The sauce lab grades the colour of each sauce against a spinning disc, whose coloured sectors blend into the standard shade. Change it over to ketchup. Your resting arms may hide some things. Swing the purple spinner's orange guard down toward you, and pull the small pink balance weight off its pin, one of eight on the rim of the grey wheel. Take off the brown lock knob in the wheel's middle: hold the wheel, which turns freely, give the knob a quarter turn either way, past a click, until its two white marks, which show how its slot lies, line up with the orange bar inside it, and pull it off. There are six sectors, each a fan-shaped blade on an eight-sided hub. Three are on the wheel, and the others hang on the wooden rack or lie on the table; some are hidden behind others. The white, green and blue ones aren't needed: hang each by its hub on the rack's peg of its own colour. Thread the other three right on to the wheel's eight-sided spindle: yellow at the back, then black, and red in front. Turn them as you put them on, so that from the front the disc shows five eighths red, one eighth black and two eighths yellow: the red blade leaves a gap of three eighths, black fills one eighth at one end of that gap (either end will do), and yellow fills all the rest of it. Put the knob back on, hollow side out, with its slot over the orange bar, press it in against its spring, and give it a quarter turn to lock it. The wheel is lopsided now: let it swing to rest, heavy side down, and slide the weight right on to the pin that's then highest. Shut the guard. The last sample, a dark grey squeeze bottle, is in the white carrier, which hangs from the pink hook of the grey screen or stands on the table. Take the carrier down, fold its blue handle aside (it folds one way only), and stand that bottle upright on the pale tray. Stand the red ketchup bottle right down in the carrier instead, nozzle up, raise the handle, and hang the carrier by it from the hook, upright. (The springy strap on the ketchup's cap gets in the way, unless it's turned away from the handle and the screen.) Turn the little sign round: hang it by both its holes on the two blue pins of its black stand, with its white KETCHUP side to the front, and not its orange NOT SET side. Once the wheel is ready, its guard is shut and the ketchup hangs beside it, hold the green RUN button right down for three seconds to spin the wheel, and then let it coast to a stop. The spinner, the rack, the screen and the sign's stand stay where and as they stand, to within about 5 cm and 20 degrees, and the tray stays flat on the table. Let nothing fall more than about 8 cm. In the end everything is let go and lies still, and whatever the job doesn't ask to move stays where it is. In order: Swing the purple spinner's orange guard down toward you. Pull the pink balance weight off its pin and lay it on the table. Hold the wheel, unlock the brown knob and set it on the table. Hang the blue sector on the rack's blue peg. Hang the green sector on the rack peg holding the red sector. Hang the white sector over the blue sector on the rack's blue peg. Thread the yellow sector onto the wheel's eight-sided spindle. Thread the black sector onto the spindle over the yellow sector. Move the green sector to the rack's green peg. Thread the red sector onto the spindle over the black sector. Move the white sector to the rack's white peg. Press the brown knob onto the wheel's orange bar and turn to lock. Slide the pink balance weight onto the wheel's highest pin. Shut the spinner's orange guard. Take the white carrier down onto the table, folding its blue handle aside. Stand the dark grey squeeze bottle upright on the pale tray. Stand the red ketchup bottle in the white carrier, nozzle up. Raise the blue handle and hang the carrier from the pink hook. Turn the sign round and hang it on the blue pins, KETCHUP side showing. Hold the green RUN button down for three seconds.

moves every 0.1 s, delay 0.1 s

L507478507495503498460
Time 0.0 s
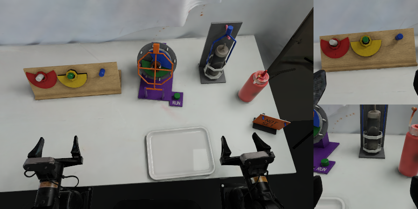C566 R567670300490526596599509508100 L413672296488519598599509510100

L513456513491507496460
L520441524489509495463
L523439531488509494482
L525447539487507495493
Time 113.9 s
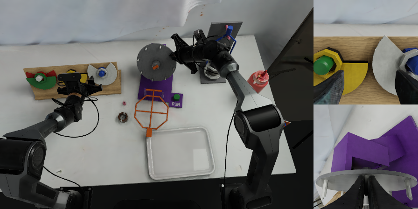C566 R518674385446570547545571446005 L417689362490549587599495514058

L473501493499491481500
L477501493499492485500
L486501494499495490500
L490502497499497493500
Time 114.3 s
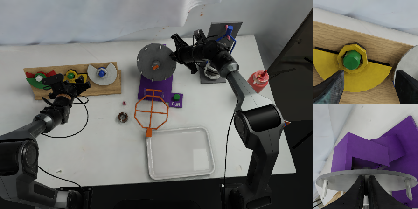C566 R518674385446570547545571446005 L410690360491550586594477523058

L491503500499497494500
L490504502500497494500
L491504503500497495500
L491504504500497495500
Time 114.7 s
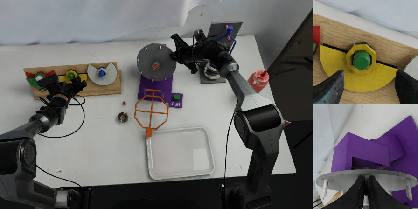C566 R518674385446570547545571446005 L407691360492551585592471527058

L492502505500497496500
L492502506501497496500
L494501504501498497500
L496500502
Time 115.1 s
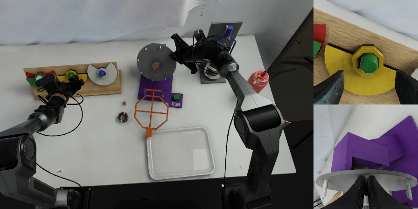C566 R518674385446570547545571446005 L405693361491551585590467529058

L497499501
L498499501
L498499501
L499499501
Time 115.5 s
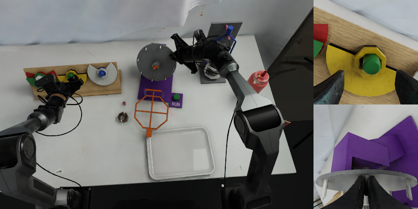C566 R518674385446570547545571446005 L405693361492551585589466529058

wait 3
L500502506
L500504510501501500500
L500505512
L501504511
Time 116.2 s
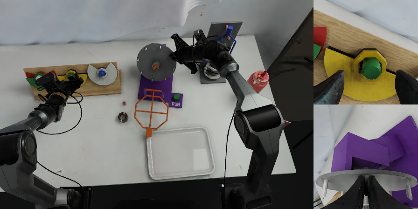C566 R518674385446570547545571446005 L405694364492551586590466529058

L501504509
L501503507
L501503507501501501500
L501503507
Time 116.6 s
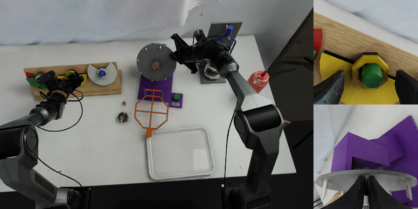C566 R518674385446570547545571446005 L404695367492550586590466528058

L501501505
L501500504
L501500503
L501500502
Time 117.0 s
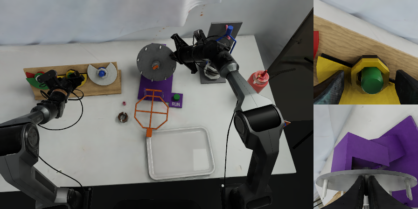C566 R518674385446570547545571446005 L404695369492550587590466527058

hold
hold
hold
hold
hold
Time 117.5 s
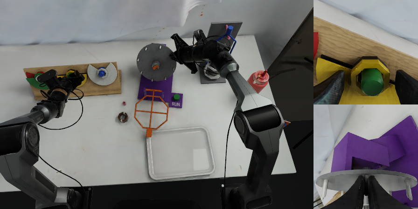C566 R518674385446570547545571446005 L404695369492550586590466528058

L501500500500500500473
L501500500500500500473
L501500500500500500483
L501501500500500500489
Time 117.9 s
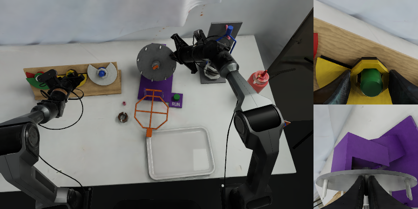C566 R518674385446570547545571446005 L404695369492549587590466528042

L501501500500500500489
L500501499500500500489
hold
hold
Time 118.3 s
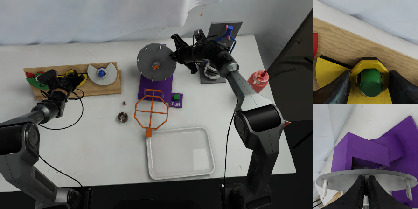C566 R518674385446570547545571446005 L404695369492549587590466528042

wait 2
L500497491
L499493483
L499489477
L499488474
L499485469499500501490
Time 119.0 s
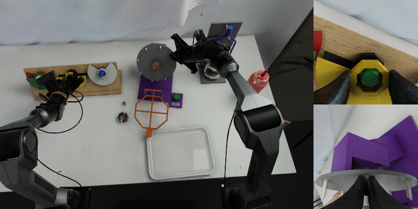C566 R518674385446570547545571446005 L405692364492548587590466527042

L500482463498501503490
L499486472498504508490
L498491484499506513490
L497496494499508516490
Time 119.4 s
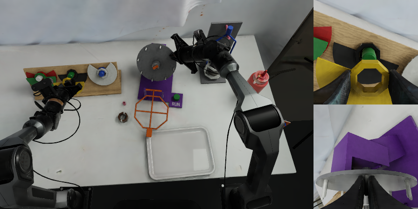C566 R518674385446570547545571446005 L406688355493549587593472524042

L497497496499509518490
L497496496499509518490
L497496496499509519490
L497497497499516532490
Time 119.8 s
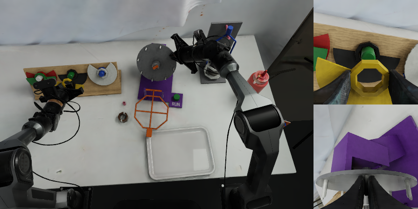C566 R518674385446570547545571446005 L405687355493548587598490514042

L497498497498523546490
L497498497498528556490
L497498498498530559490
L497497498498530559490
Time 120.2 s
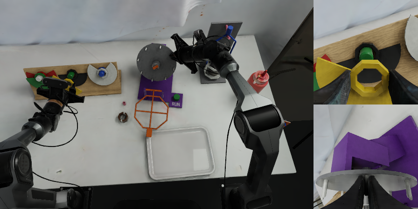C566 R518674385446570547545571446005 L405684357493547588589543484042

L496497498498530559490
L496497498498529559490
L496497498498529559490
L496497498498529558490
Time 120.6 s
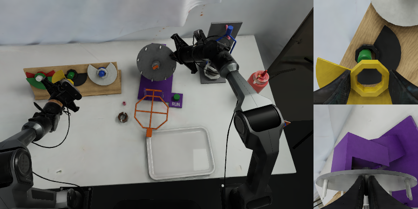C566 R518674385446570547545571446005 L407681358495545589535584459042

L497496498498529558490
L512496501497526541490
L527495505496523525490
L531495506495517511490
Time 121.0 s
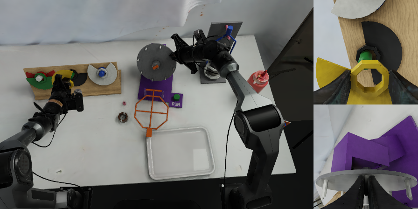C566 R518674385446570547545571446005 L412680359500547588478586454042

L537492508495516510490
L539492508494516511490
L540492508495516515490
L538492508496516517490
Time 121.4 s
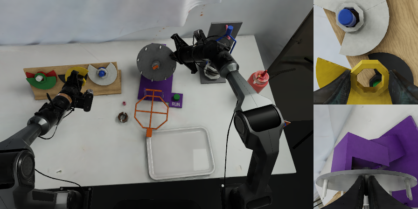C566 R518674385446570547545571446005 L427679363511553584459579455042

L536494508497515519490
L535495509498515520490
L534497508498515521490
L533497508499514521490
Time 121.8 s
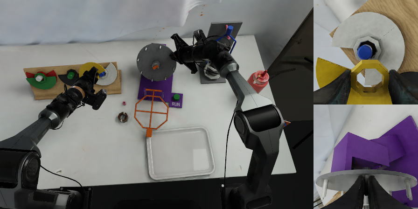C566 R518674385446570547545571446005 L442678366516558580436568463042

L534497507500514521490
L534496507500514521490
L536496505501514521490
L537495503502514522490
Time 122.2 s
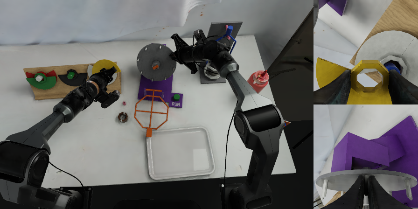C566 R518674385446570547545571446005 L456678367517562577418552476042

L538494501503515522490
L538493500504515522490
L538492499505514522490
L538491498505513522490
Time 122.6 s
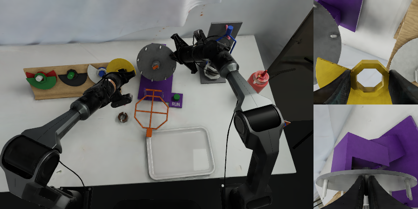C566 R518674385446570547545571446005 L472678366518564575406533494042

L524493499504508516490
L523492499505508515490
L527492499506509516490
L521492500505507514490
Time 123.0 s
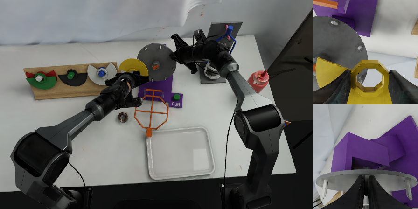C566 R518674385446570547545571446005 L484677364517563576402518507042

L526490499508508515490
L525489499510507515490
L521489500510505513490
L519490505509504510490
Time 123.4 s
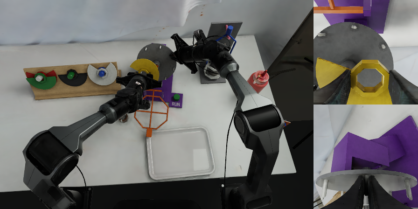C566 R518674385446570547545571446005 L496677362517560578402501521042

L516491509509502507490
L513492510509502506490
L511493509508501505490
L508492508507500504490
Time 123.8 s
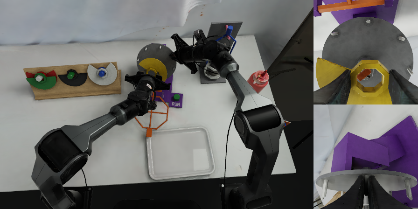C566 R518674385446570547545571446005 L502678363518556581403494525042

L505491508506499504490
L500492509505499503490
L496494511504498502490
L494495511503498501490
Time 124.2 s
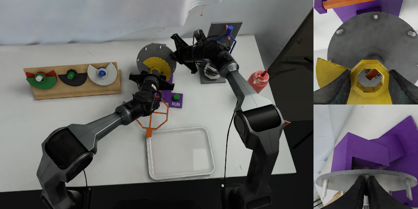C566 R518674385446570547545571446005 L504678364518555582404491527042

L495495511503497500490
L495494511503497500490
L495493510503498500490
L494492508503498501490
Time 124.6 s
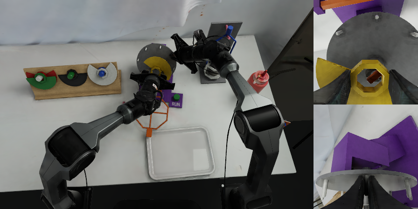C566 R518674385446570547545571446005 L504679366518554582404491526042

L493492507502498501490
L494492506502498500490
L494492506502498500490
L494493506502498500490
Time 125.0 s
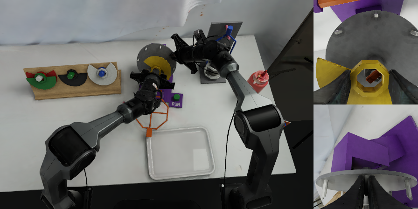C566 R518674385446570547545571446005 L504679366517554582404491526042

L495494505
L496495503
L497496501
L498497501
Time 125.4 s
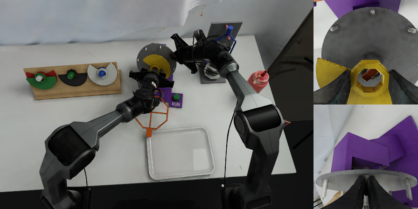C566 R518674385446570547545571446005 L503678367517553583404491525042

L499497501
L499498500
L500498500
hold
